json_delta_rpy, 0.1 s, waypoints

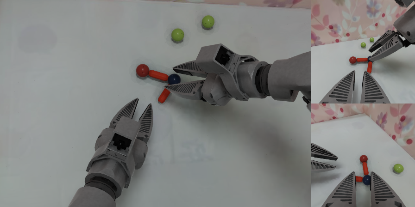R 520 -4 69, 29 54 -79, 87 -49 -1, 43. L 456 81 70, 72 -37 -59, -46 -89 0, 24. Camera 285 132 799, 23 -11 -97, -8 -99 9

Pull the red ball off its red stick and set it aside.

{"right": {"position": {"x": 9.5, "y": 0.4, "z": 2.0}, "rotation": {"roll": -1.5, "pitch": 0.5, "yaw": 2.0}}, "left": {"position": {"x": 5.9, "y": -4.6, "z": -4.5}, "rotation": {"roll": 0.5, "pitch": 0.1, "yaw": -0.4}}}
